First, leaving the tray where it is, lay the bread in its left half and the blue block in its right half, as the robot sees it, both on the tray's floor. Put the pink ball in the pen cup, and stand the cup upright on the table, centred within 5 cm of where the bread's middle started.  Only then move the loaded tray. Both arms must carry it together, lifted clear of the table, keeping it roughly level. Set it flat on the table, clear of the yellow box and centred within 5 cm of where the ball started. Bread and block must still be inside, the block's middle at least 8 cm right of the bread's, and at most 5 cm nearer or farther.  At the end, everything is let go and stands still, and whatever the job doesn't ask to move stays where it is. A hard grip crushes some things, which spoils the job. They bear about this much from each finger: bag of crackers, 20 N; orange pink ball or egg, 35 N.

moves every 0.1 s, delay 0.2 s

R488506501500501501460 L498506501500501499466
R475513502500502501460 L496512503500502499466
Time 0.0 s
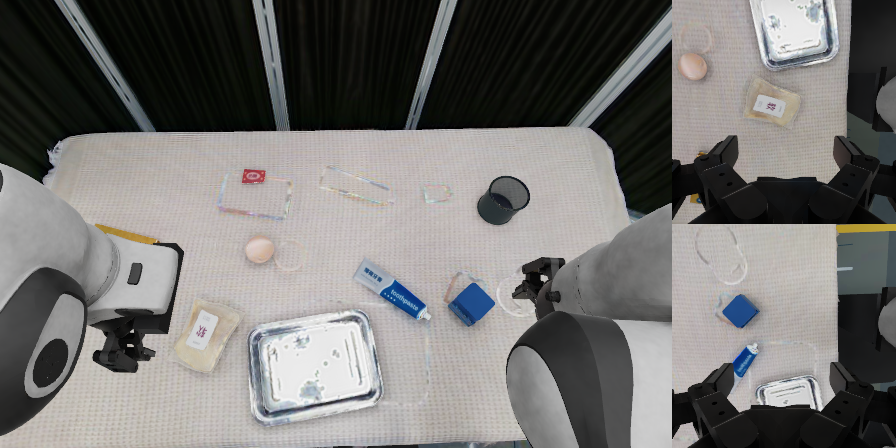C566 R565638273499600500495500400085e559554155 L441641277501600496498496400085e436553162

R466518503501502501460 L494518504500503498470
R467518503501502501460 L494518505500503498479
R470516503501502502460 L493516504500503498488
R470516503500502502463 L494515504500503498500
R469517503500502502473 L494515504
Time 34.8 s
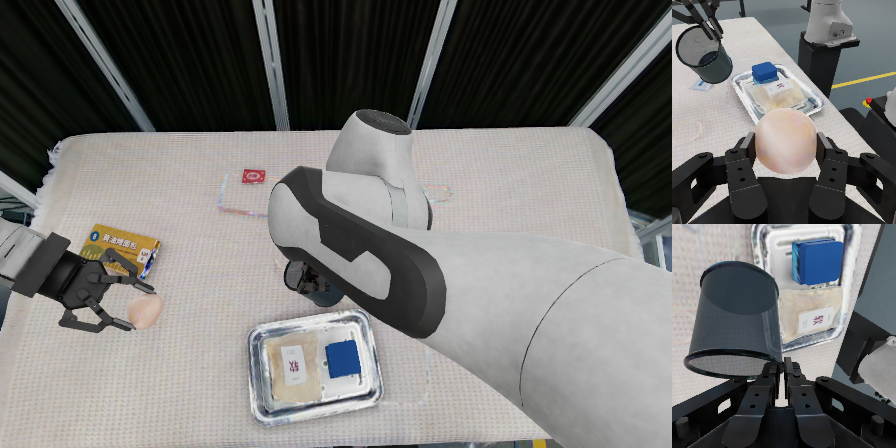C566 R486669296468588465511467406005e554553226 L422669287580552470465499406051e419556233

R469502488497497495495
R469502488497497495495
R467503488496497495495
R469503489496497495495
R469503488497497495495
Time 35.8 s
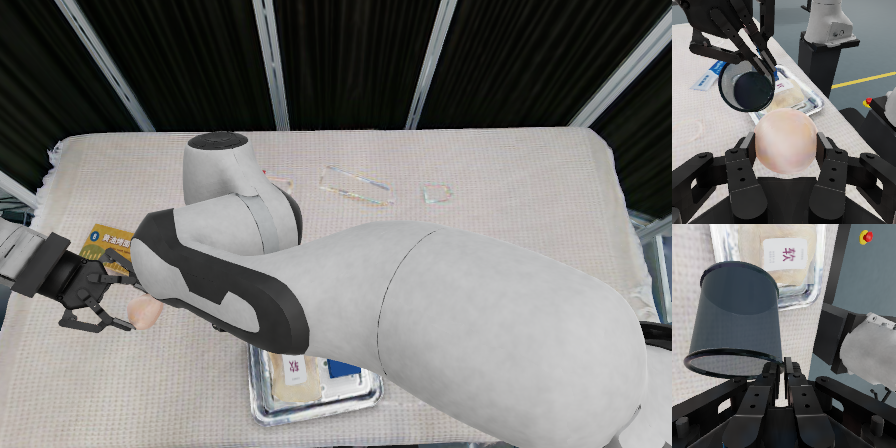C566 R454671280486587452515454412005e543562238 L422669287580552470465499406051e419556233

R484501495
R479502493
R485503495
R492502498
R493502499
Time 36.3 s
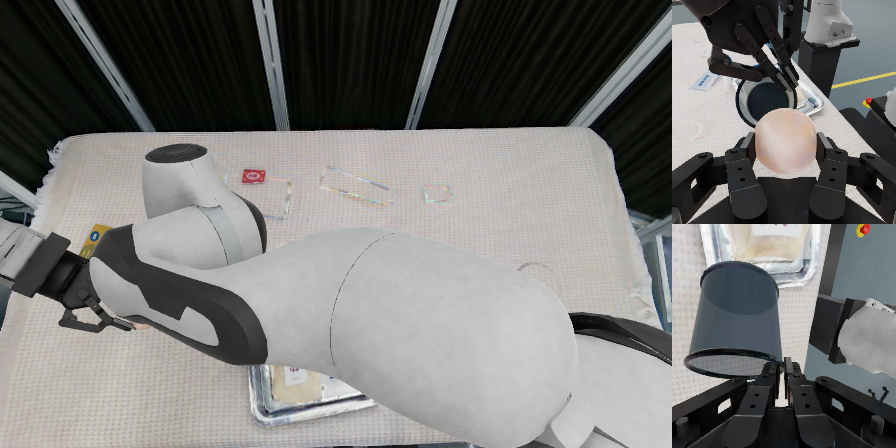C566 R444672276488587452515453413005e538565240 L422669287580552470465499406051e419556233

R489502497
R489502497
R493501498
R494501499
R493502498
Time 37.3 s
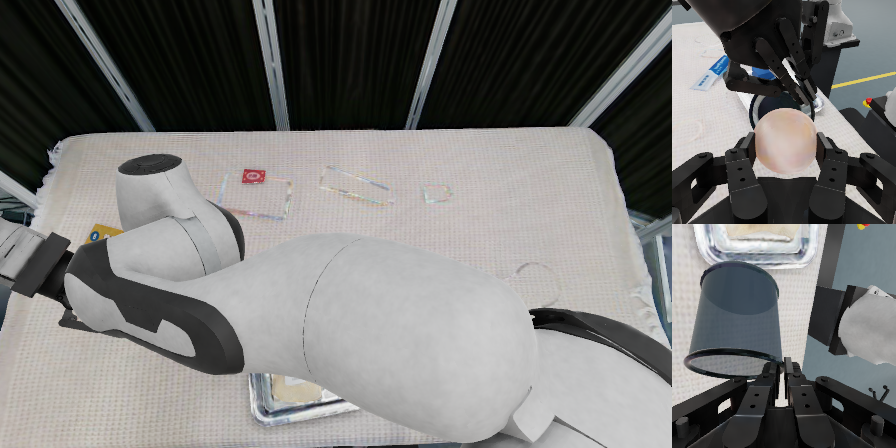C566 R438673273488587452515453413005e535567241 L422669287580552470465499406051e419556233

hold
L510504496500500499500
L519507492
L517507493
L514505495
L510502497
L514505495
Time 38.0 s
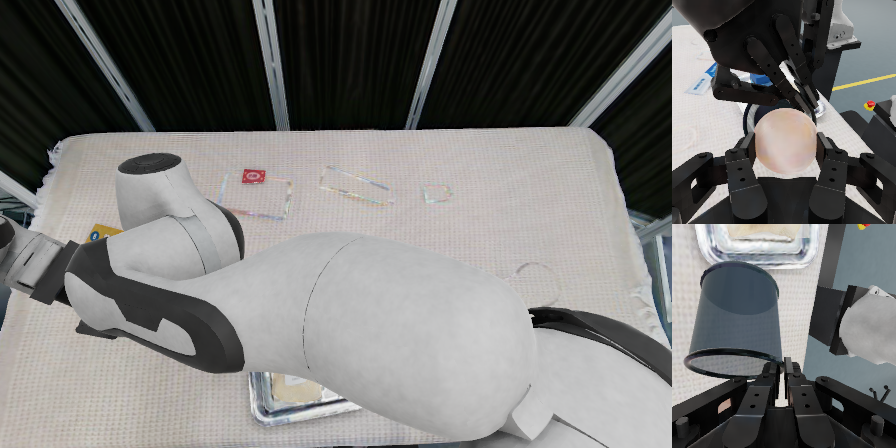C566 R438673274488587452515453413005e534567241 L427672285580551469464500407051e420555232

L511504497
L508502497
L507501497
L509502496
L509502497
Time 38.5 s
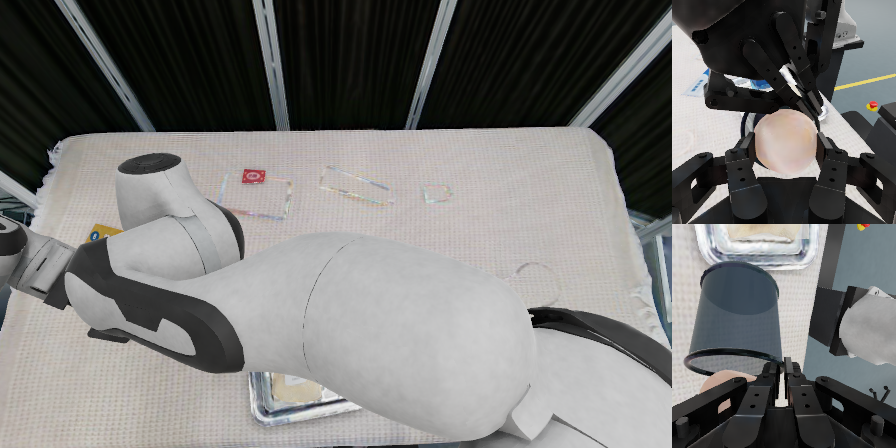C566 R438673274488587452514453413005e534568241 L431673283580552470465500406051e422554231

L508501497
L508501497500499499500
L506500497500499499520
L504499498500500499520
L502499499500501500517
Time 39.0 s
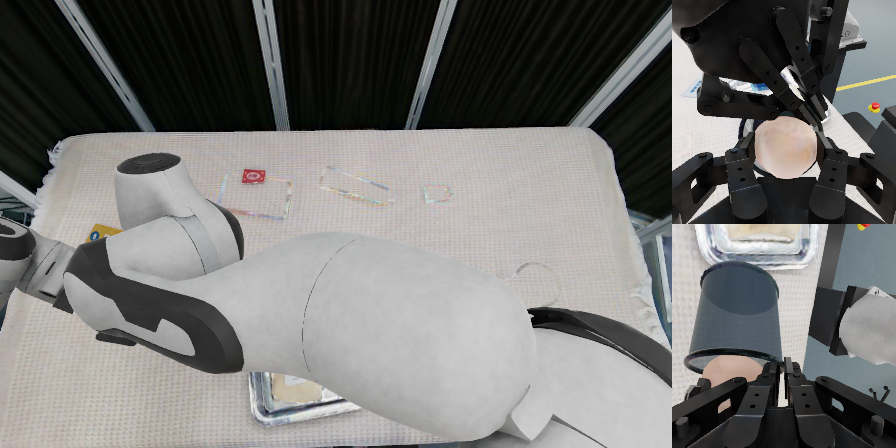C566 R438673274488587452515453413005e534568241 L434675282581551470465500406053e422554231

R502500498 L500500500500500500508
R502499499
hold
hold
hold
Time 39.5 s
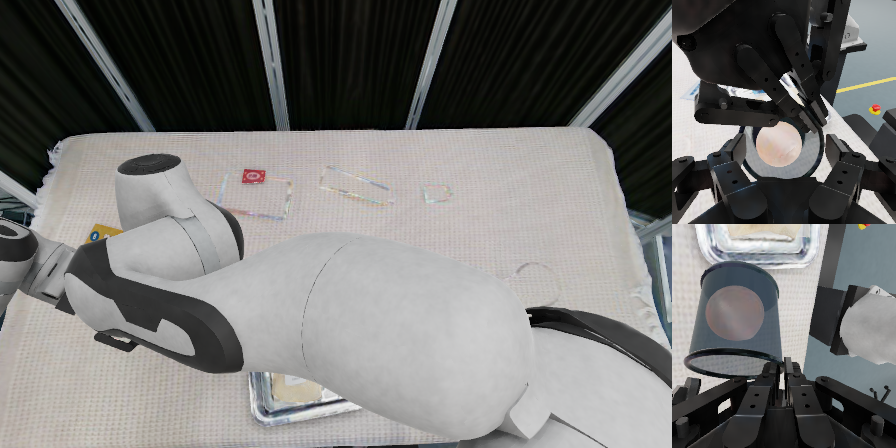C566 R437673274488587452514454413005e534568241 L435674282581551470465500406071e422554231

hold
hold
R498505500503500507495 L491497503
R496509501506500514495 L483493507
R496513502507501517495 L478491509500498501500
R497512500506501516495 L480492507500496503500
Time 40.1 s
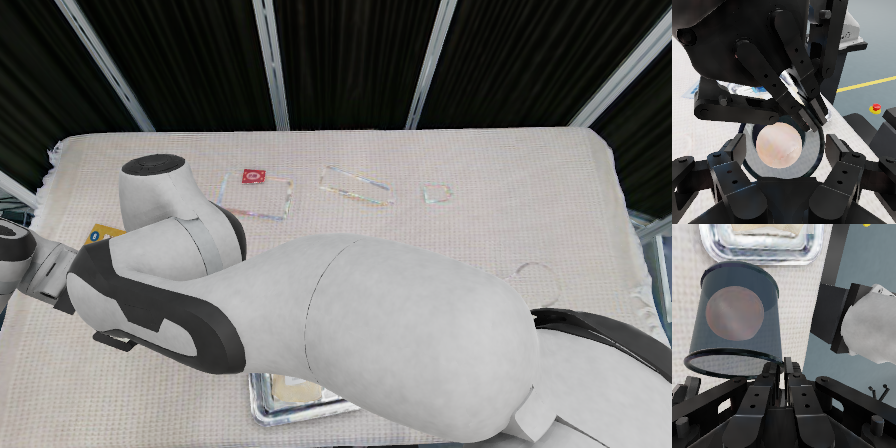C566 R437673274483587454518456412005e535567241 L433674283581551471466500406071e422554230

R493510502506501517495 L485495504501492505500
R494511501507500517495 L487494504501489506500
R496512501507500516495 L488493503501488506500
R495511501506501516495 L488494503501489505500
R495511502506501517495 L488495503501488506500
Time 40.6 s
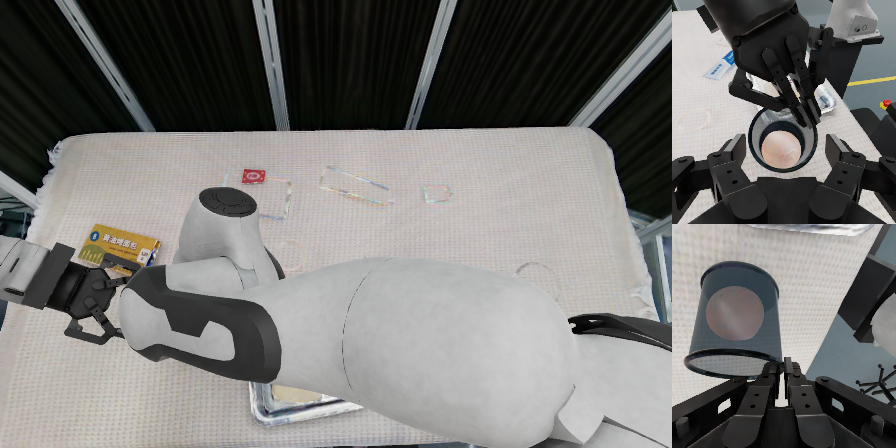C566 R434679275457582463528473408005e542564241 L424671286580557481478499402071e421552226

R496511501506500517495 L488494501501488506500
R496511501506500517495 L488493498502488506500
R495510501506500517495 L489493498501489505500
R497507501504501511495 L493497499501493503500
R499507500501501504495 L497498499500496502500
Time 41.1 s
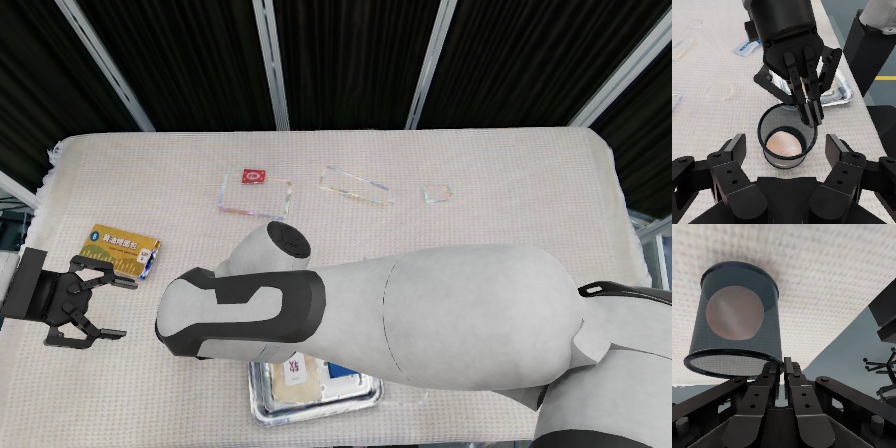C566 R433685276434570471533492406005e550569249 L417668287575566499499499400071e424548215

R497505499501500501495 L498498499500497502500
R496506500 L497497498501496502500
R498509501 L497497497501496502500
R499508502500500502495 L497498498500497502500
R498507502 L498498499500497502500
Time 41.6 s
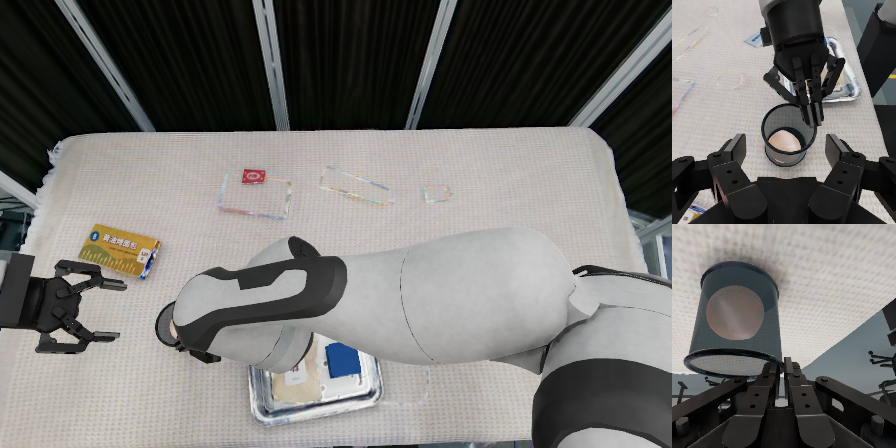C566 R432689276429565473533496406005e555576255 L414667286572569505508499400071e425547210

R498506501 L498498499500497501500
R499504501 L499499498
R499502501
R499502501
R499502501
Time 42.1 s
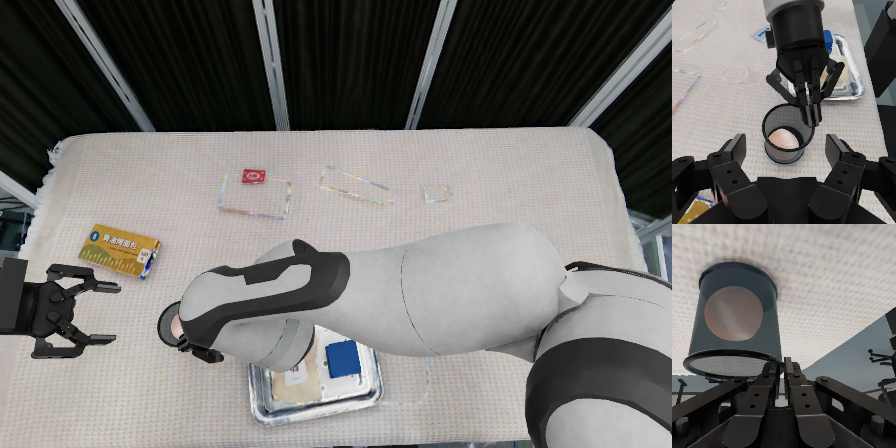C566 R432691276428564473533497406005e555578258 L413666285571570508512499401071e426547206

R499502501
R499502501
hold
hold
R500501500501500500523 L500499500500500500460
R500501500501500500523 L500499500500500500460
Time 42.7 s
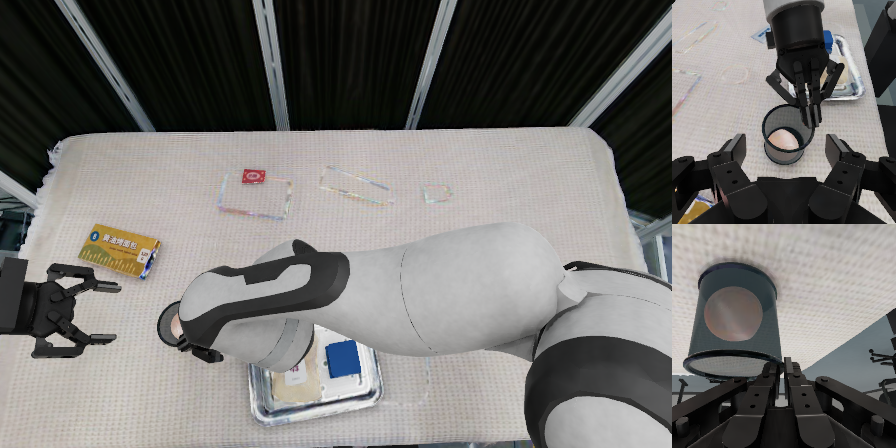C566 R432691276428564473533497406005e555579258 L413666285571570508512500401071e426547206

R500501500500500500522 L500499500500500500460
R500499499500500500513 L500500500500500500470
R502483500 L507503501497496502479
R504469499 L514505503493492504488
R505466498 L516506504494492505500
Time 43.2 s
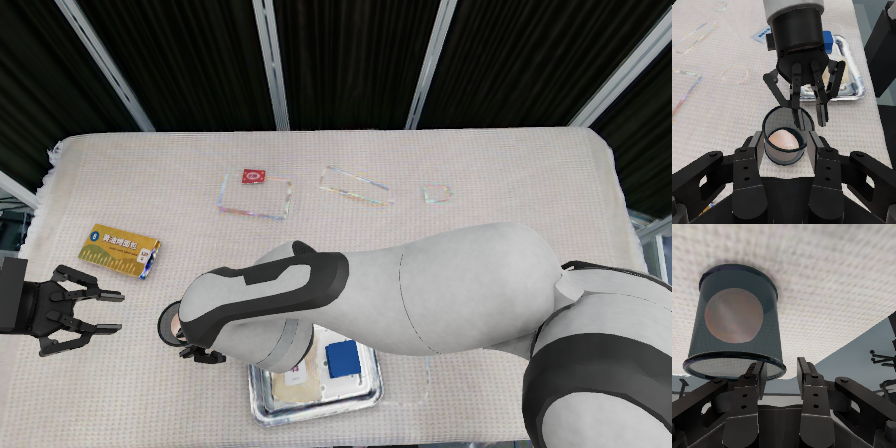C566 R432691276428564474532498405028e556578257 L413666285571570508513499401035e427546206

R517476497502494500500 L517506504493490505500
R527486497505488499500 L516507504491488505500
R537493498506485499500 L521508504490488506500
R537497498507486498500 L522508505490487506500
R535504495507486498500 L521509503490487506500
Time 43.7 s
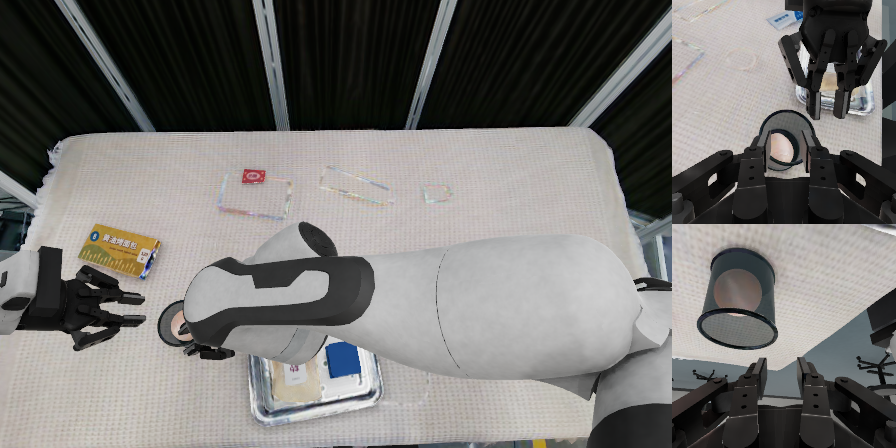C566 R439679276432566470543503410028e560568249 L421669287563577509531486406028e431546202

R536505496507486498500 L521509501491487506500
R536502497507485498500 L521509500490487506500
R535502497507485499500 L520509499490487506500
R535503497507486498500 L520510496490488506500
R536504497507486498500 L519510495490488507500
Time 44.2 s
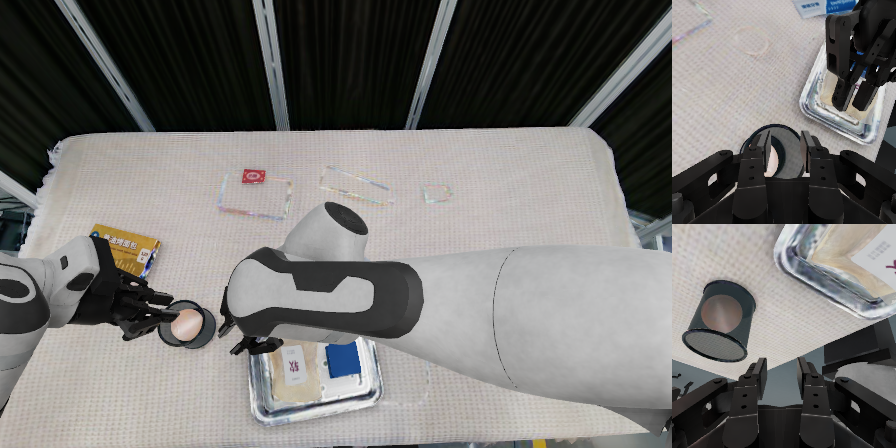C566 R458681276442573462565513425028e565562242 L432673289553584508554473420028e435545198

R536504497507486498500 L519511493490487507500
R535503496507486499500 L517511492490487507500
R535503497507486499500 L517511491490488506500
R536503497507486498500 L516510489490488506500
R536503497507485498500e495489482 L515510489490487506500
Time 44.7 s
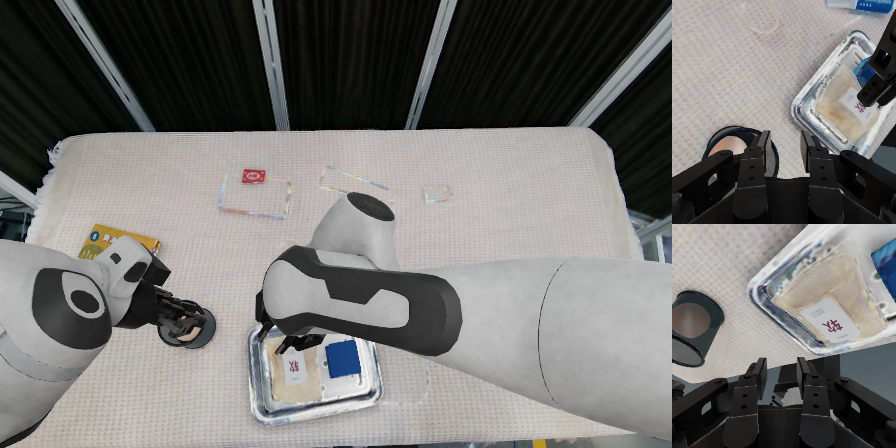C566 R476683275454579459582520447028e567558235 L442679286543590502574466442028e438545197

R535504497507485498500 L514511487490487506500
R535504497507486498500 L514511486490488506500
R535504497507486498500 L513511486490488507500
R536504497507486499500 L512512485490488507500
R536504497507486499500 L511512484490488506500
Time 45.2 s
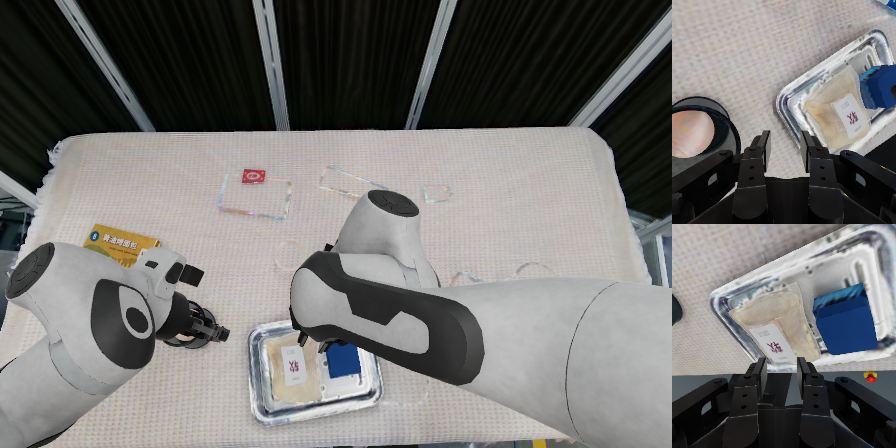C566 R494685275467586460594523473028e566553227 L450684280535593494588465468028e441545198

R536504497507486498500 L511511484490488506500
R535504497507486498500 L510510485490488506500
R520502497504492499500 L507506491494493504500
R517503497504493500500 L505506491495494503500
R517504498504491500500 L505506491494493504500
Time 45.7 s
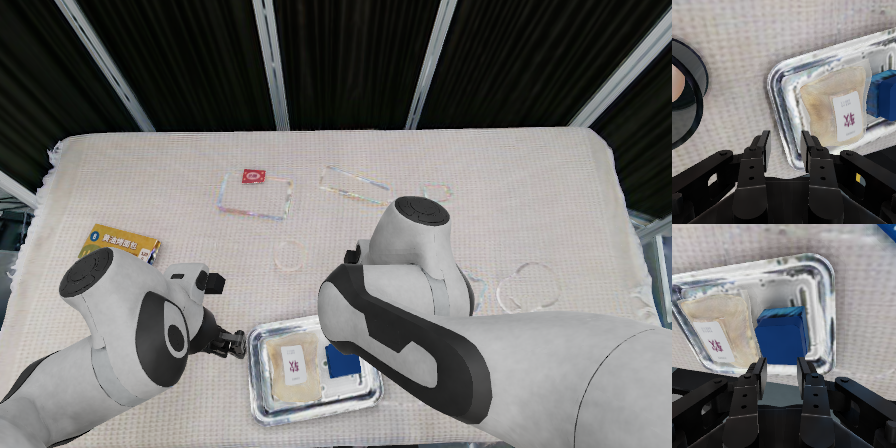C566 R511687275479591464597522500028e561549218 L456690272529594484595470493028e443546199

R522506498504492498500 L507507489494493504500
R512504498502496499500 L504504495496496502500
R507506500502498500500 L502503496497497502500
R506508500 L503504495497496502500
R505510498501499500500 L504504495497496502500
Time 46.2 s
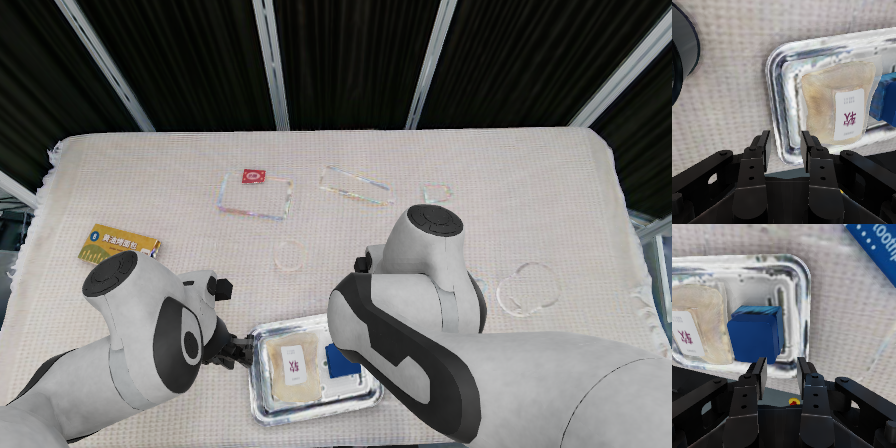C566 R519689275484593467597521512028e557548214 L459692268526594479596474506028e444546201

R504509499 L503503496498497501500
R504507500500499500500 L503503496498497501500
R503507499 L503503496497497501500
R503508499500499500500 L504503496497497502500
R503506500 L502503498498498501500
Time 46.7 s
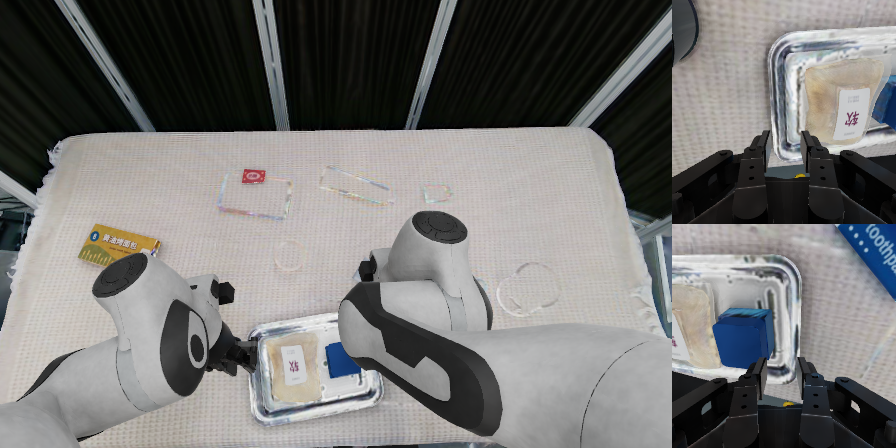C566 R521693275484594468597521514028e562549217 L460693266525594476596477514028e444546202

R501504499e499500501 L501501500
Re496499499
hold
hold
hold
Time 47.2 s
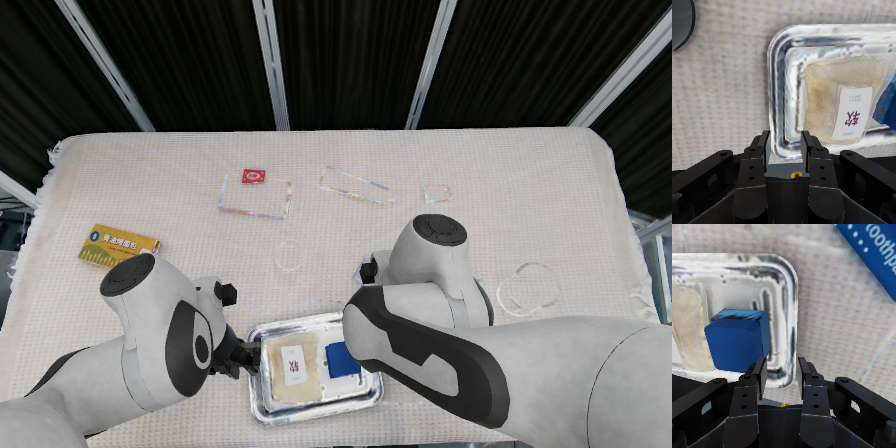C566 R522695274485594468597521515028e564550220 L461694265525593474596479517028e444546203

hold
hold
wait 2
R500511500 L500512500
R500522500 L500523499
R499530500 L500530499
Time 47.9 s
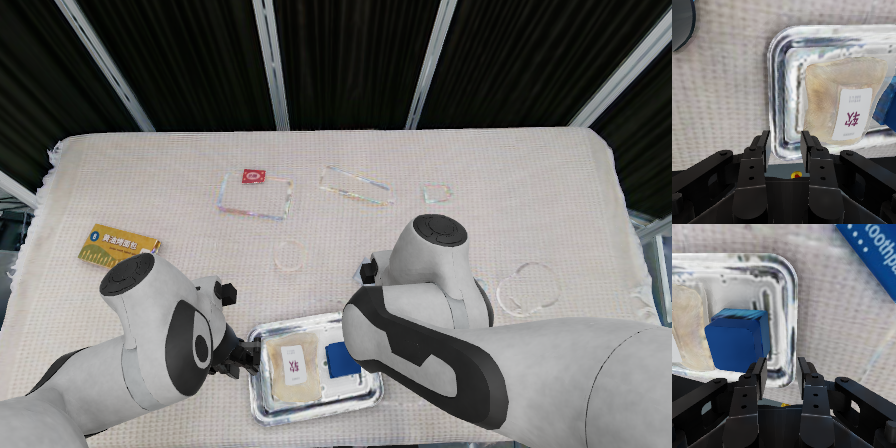C566 R522695274485594468597521515028e564551221 L461695265525593474596479517028e443546205

R500529501 L500527500
R501520502 L501519502
R498516501 L501515501
R499511501 L501510501
R500510501 L501507500
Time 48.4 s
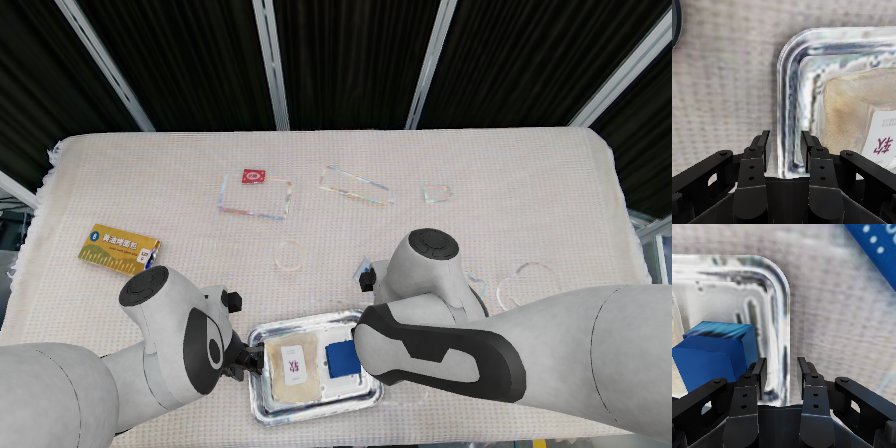C566 R522707274484594468597521515028e573557232 L461707264525593474596479517028e440549220

R500505502 L501503500
R499503501
R499501501500499500472 L501499501500500500472
R499501500500499500472 L501499500500500500472
R500501500500500500475 L501499499500500500475
